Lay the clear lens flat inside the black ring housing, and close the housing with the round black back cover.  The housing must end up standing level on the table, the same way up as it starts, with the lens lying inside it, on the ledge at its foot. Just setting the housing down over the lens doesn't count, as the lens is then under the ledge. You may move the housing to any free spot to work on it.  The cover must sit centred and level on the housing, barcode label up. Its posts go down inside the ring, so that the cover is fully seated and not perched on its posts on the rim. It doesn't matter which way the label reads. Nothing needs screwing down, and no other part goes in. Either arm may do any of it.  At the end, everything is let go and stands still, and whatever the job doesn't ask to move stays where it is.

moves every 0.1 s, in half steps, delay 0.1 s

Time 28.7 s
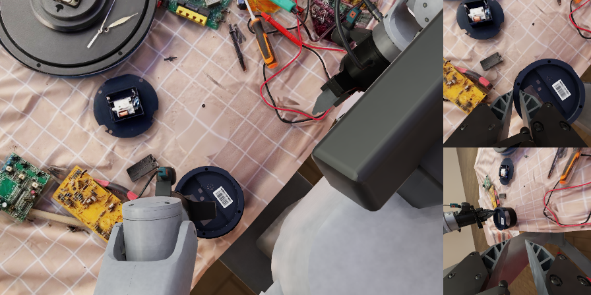C579 R535740311449576461561565546026e624638323 L479769276500598522600498507010e471659199

L493516495497500503491
L490518495
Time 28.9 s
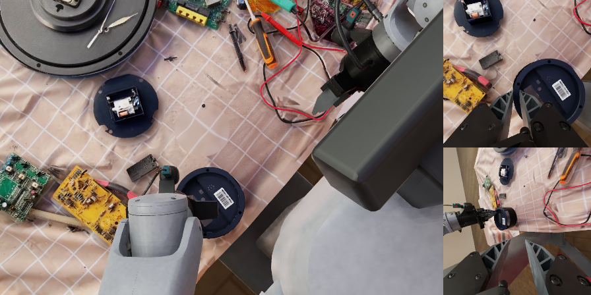C579 R535740311449576461561565546026e624638323 L479771275500598521600499507010e472660200

L494516503
L500512506
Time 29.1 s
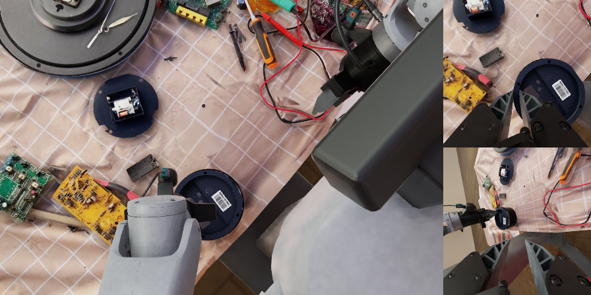C579 R535740311449576461561565546026e624638323 L479772275499598520600499507010e472661201

L502506509
L504504510
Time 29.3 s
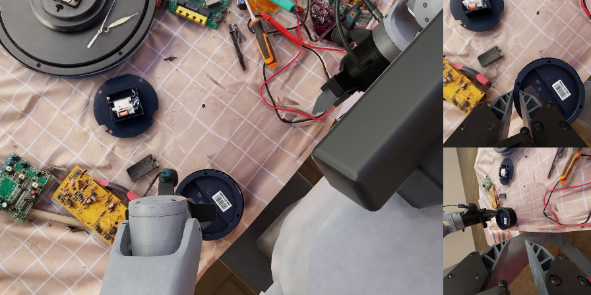C579 R535740311449576461561565546026e624638323 L479773275499598520600499507010e472661201

L502504509e491500511
L500504506e490500509
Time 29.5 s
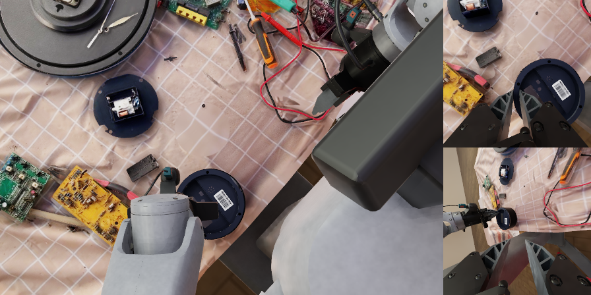C579 R535740311449576461561565546026e624638323 L480774276500598521600499508010e472661202

L496504504
L493502501
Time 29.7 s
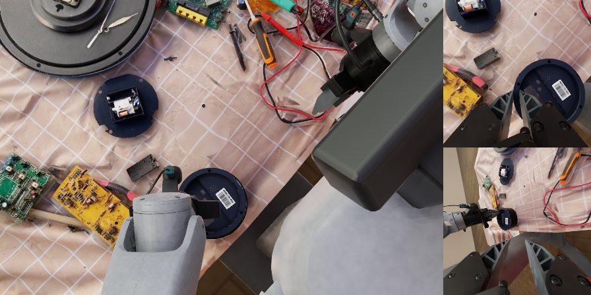C579 R535740311449576461561565546026e624638323 L480774276499598521600499507010e471661203

L494500503
L496500501
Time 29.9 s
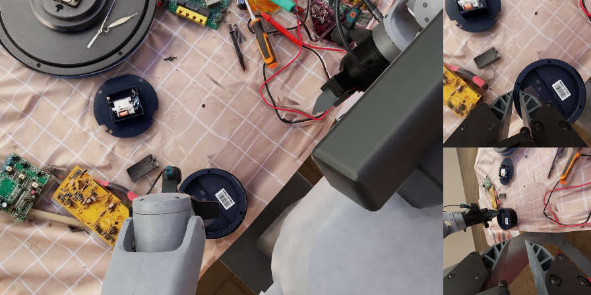C579 R535740311449576461561565546026e624638323 L480774276499598521600499507010e471661203

L496500501
L497500503
L497500503
L496500501
L496500501
L496500501
L496500501
L497500503
L497500503
L496500501
L496500501500500503519
L496500501500500503519
L500500503500500500514
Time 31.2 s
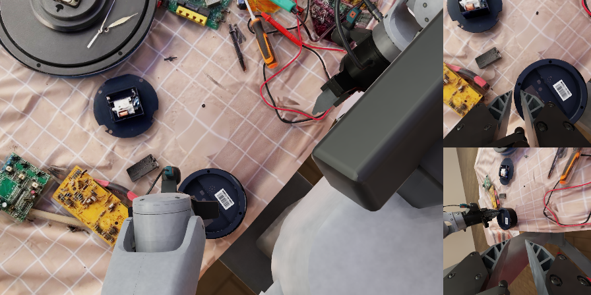C579 R535740311449576461561565546026e624638323 L479774276498598521600500507026e471661203

hold
hold
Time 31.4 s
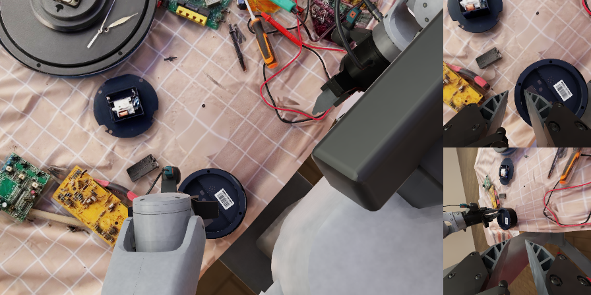C579 R535740311449576461561565546026e624638323 L479774276498598521600500507028e471661203

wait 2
L500484500
L500468500
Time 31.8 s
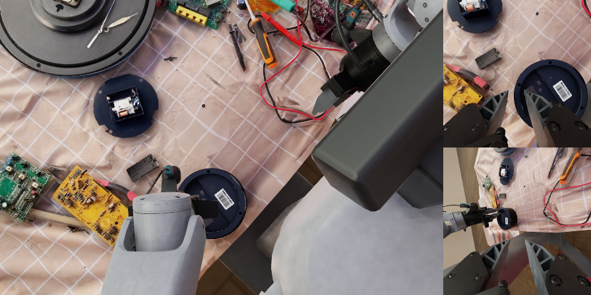C579 R535740311449576461561565546026e624638323 L480773276499598520600500507028e471661202

L499440499
L500418497
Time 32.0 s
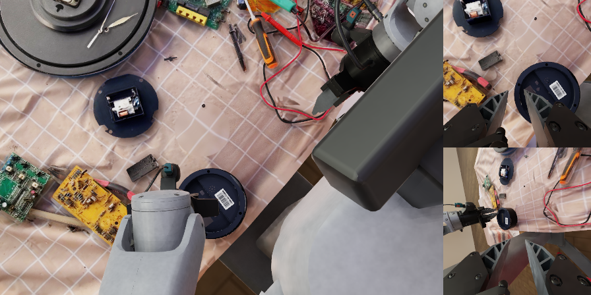C579 R535740311449576461561565546026e624638323 L479765276499598520600500507028e470659199

L500430500
L500452500
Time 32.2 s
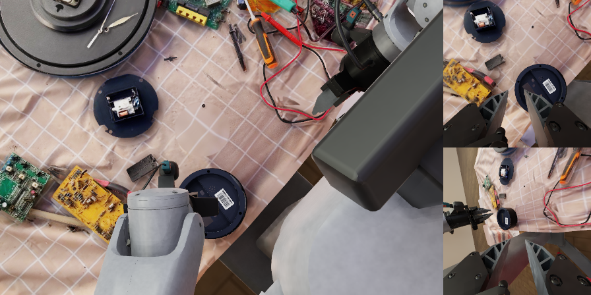C579 R535740311449576461561565546026e624638323 L479759277498598521600500507028e469657197

L502478496e486488494
L500492497e487492501
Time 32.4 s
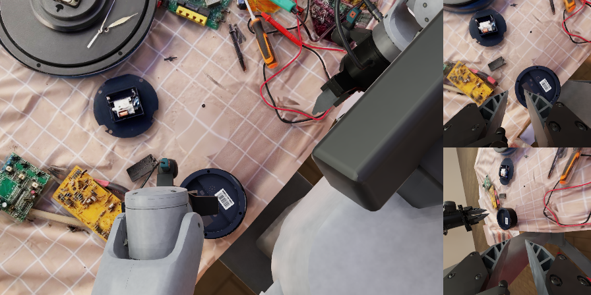C579 R535740311449576461561565546026e624638323 L480757276499598520600499508028e468656196

hold
hold
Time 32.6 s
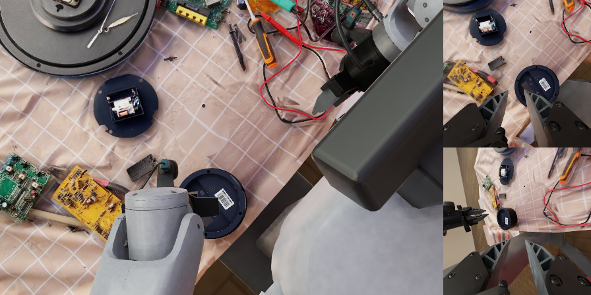C579 R535740311449576461561565546026e624638323 L479757276499598520600500507028e467656196

hold
hold
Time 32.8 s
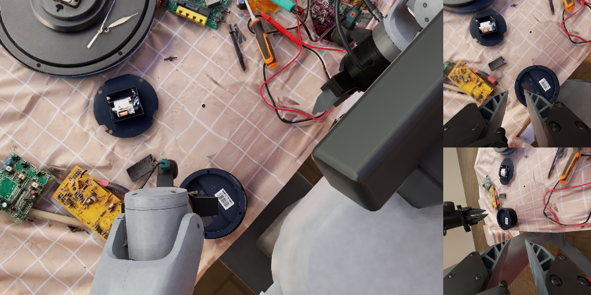C579 R535740311449576461561565546026e624638323 L479756276499598520600500507028e467656196

hold
hold
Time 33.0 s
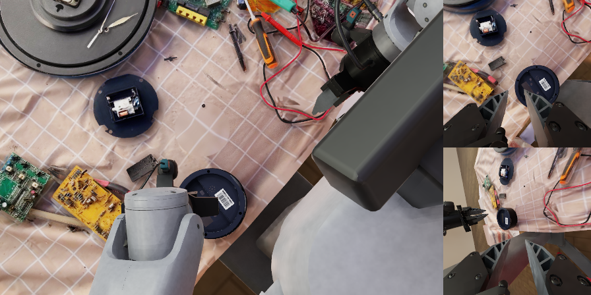C579 R535740311449576461561565546026e624638323 L479756276499598520600500507028e467656196

hold
hold
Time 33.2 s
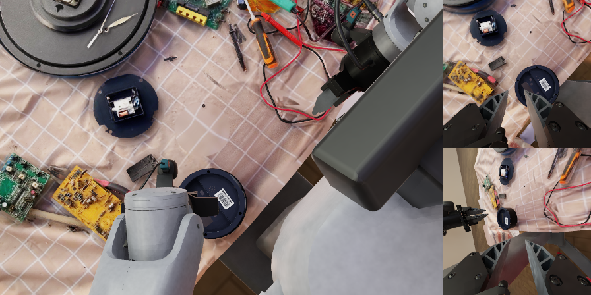C579 R535740311449576461561565546026e624638323 L479756276499598521600500507028e467656196

hold
hold
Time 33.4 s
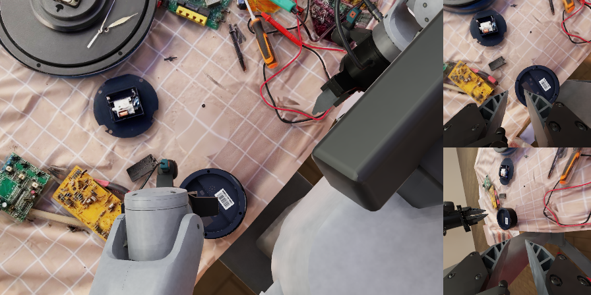C579 R535740311449576461561565546026e624638323 L479756276499598521600500507028e467656196

hold
hold
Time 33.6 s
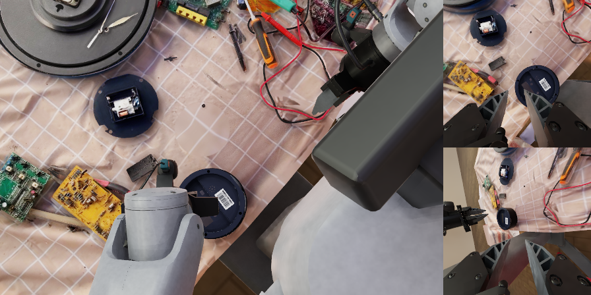C579 R535740311449576461561565546026e624638323 L479756276499598521600500507028e467656196

hold
hold
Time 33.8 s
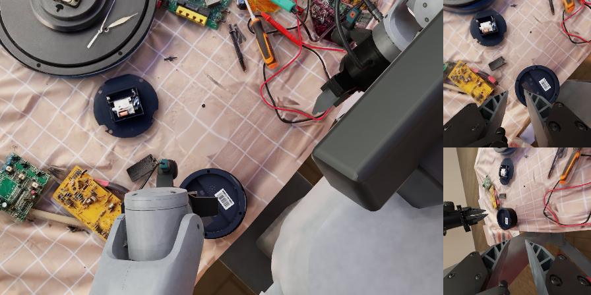C579 R535740311449576461561565546026e624638323 L479756276499598521600500507028e467656196

done
